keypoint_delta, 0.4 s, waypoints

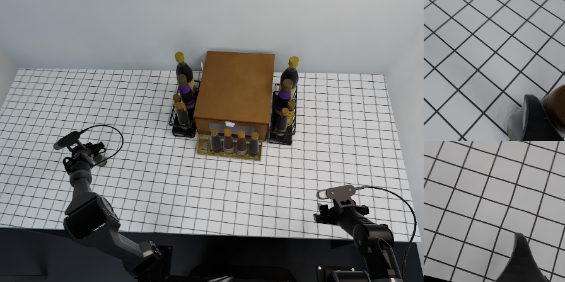R 274 851 182, -9 85 51, 99 1 16, 50. L -562 895 418, -40 71 58, 83 0 56, 25. Camera 1029, -9 90 43, 100 10 0

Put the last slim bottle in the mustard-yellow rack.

R500500500505500501496500499 L534460499503500496541500530
